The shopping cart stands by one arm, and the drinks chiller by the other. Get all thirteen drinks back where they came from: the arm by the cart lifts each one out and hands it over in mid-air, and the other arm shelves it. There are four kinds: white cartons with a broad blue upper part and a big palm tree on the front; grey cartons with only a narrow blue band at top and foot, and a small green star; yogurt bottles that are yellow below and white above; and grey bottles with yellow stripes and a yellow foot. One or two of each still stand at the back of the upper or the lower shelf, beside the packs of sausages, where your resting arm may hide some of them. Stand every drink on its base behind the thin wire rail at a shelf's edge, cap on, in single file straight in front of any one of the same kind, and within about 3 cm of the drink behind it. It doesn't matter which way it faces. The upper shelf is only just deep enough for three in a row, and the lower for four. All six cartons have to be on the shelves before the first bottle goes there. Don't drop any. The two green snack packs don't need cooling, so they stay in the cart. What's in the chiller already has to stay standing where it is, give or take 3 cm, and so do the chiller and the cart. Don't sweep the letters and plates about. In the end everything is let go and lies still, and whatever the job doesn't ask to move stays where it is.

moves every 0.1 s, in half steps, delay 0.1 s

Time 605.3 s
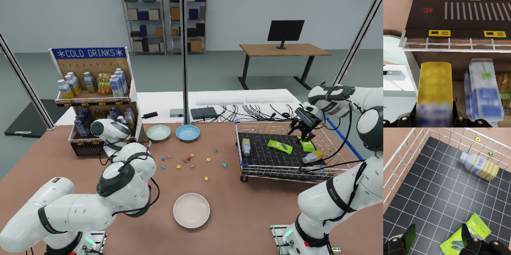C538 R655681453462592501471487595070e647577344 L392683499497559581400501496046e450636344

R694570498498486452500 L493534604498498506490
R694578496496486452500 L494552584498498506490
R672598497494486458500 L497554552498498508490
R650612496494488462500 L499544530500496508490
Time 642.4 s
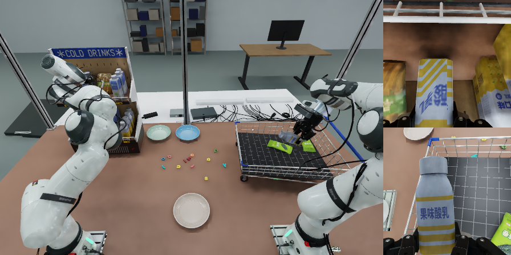C538 R643671441454587482496518598047e646577342 L338625530494566575400497494046e414610388

R317444517496506538490
R317446515496506540490
R315450515496506540490
R317452517498506540490
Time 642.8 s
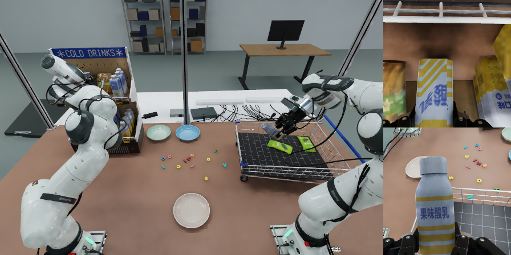C538 R615663445435574483492516598047e646577343 L338625530494566575400497494046e414610388

R317454519498508538490
R317456521500508538490
R317456521500508538490
R319458523500506538490
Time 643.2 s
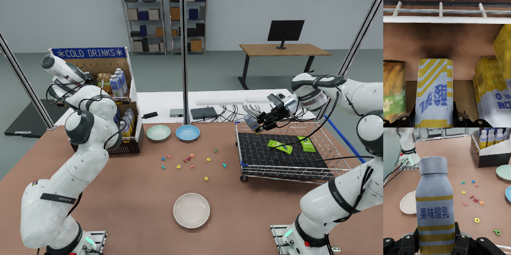C538 R586654448419557486492512599047e645576344 L338625530494566575400497494046e414610388

R319466525502506538490
R318474529502504538490
R316490533502504538490
R314504537502504536490
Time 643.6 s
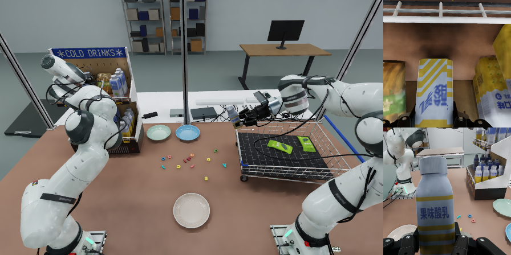C538 R558645450407536491493507599047e642576347 L338625530494566575400497494046e414610388

R312516541502506536490
R310520543502506536490
R312520545502504534490
R314520545502504532490
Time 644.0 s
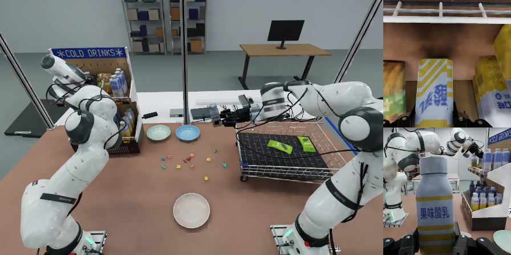C538 R531644453401515496496502600047e634577356 L338625530494566575400497494046e414610388

R336518542501502524490
R356518535501500516490
R396514529500498510490
R427510522
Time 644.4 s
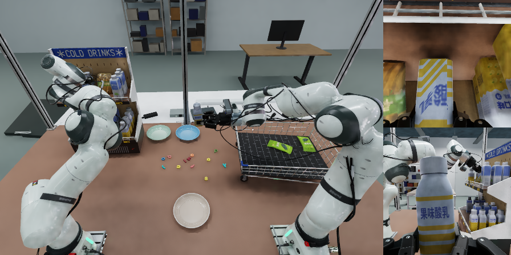C538 R509645456400502498498499600047e623580366 L338625530494566575400497494046e414610388

R455508520
R469506514
R475508513
R478510509
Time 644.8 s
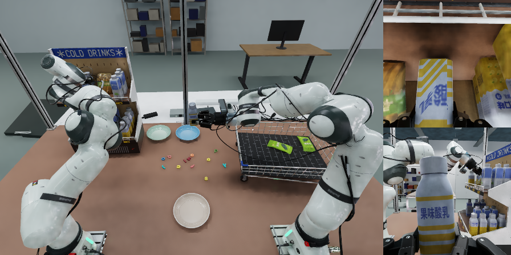C538 R505645457400500498498499600047e620581369 L338625530494566575400497494046e414610388

R478512509
R478512509
R480512509
R482512507
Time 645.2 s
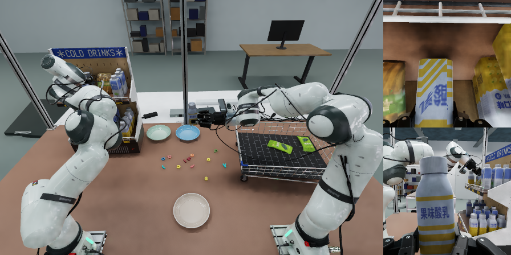C538 R504645458400499498498499600047e619581370 L337625530493566575400497494046e414610388

R488508505
R496502502
R500498500
R504494498
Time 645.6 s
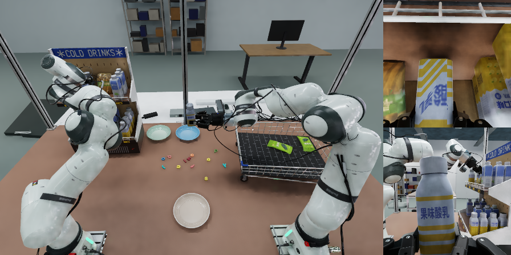C538 R501647459400500497497499600047e617582372 L337625530493566575400497494046e414610388

R504494498
R506494496
R506496496
R506496496
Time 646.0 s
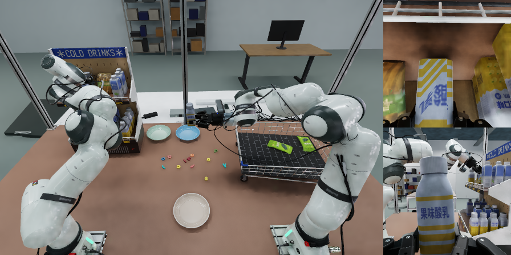C538 R501647459400500497497500600047e617582372 L337625530493566575400497494046e414610388

R506496496
R506496496
R506496496
R506496496 L502508500
R506496496 L502516500
R504498496 L502530502
R504502496 L502542504
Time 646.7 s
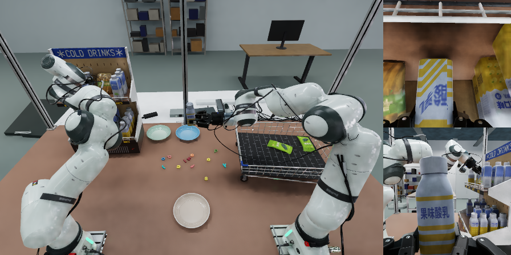C538 R501646459400500497497500600047e618582371 L338625530493566575400497494046e414610388

R504504496 L500538504
R504504496 L498528500
R502502498 L498524498
L498524498
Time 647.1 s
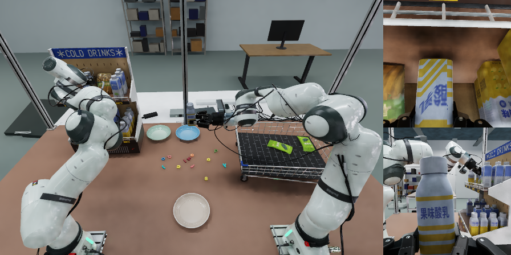C538 R502646459400500497497501600047e618582371 L338627531494565576400498493046e414610388

L498524498
L498524498
L498524498500502502527
L500524496500502502527
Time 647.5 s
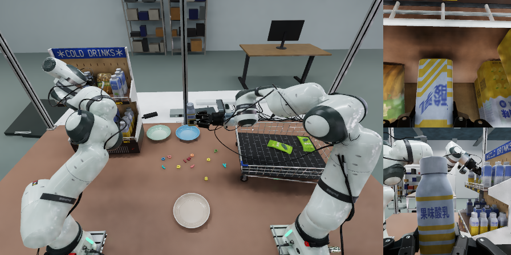C538 R502646459400500497497501600046e618582371 L338627531494565576400499494046e414611388

L500524496498500502527
L500518494498500502520
L501482480500498502506
L504456464
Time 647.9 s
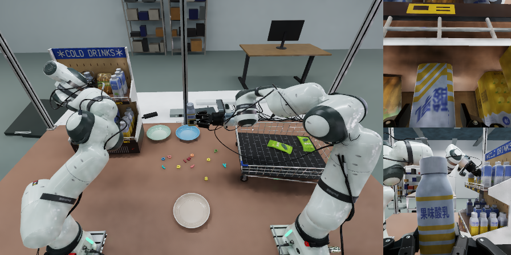C538 R502646459400500497497501600046e618582371 L337632530494565575400498494073e415611388

L508422428
L511398396
L517386369
L517384353494502498500
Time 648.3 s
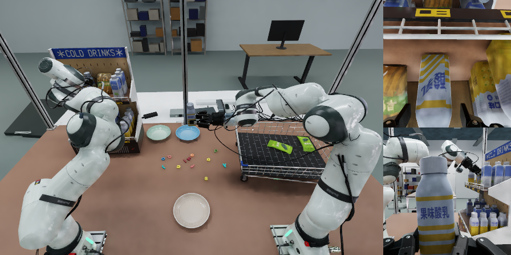C538 R502646459400500497497501600046e618582371 L338622522492563577400496493072e418609382

L531402355492508494500
L543420364490512492500
L582460388486524491500
L613490406484536491500
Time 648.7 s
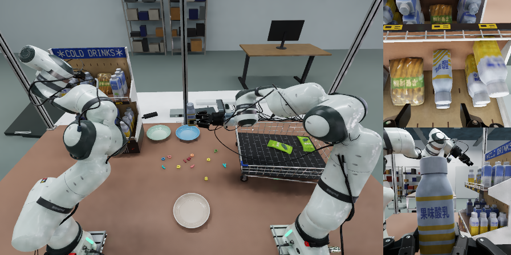C538 R502646459400500497497501600046e618582371 L343605503494563578400496496072e425605369

L646520423482548493500
L662534432482554493500
L667542436484558493500
L667542436486558491500
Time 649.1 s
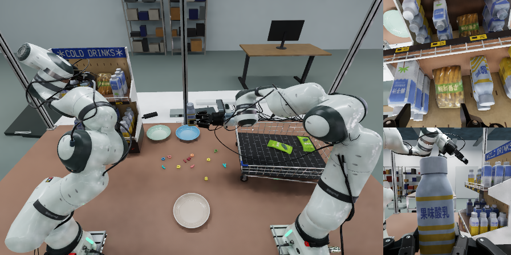C538 R502646459400500497497501600046e618582371 L366606493514566574402498520072e429603356

L667540436489560489507
L669536438491560488507
L671530440495562486507
L673526443497562484500
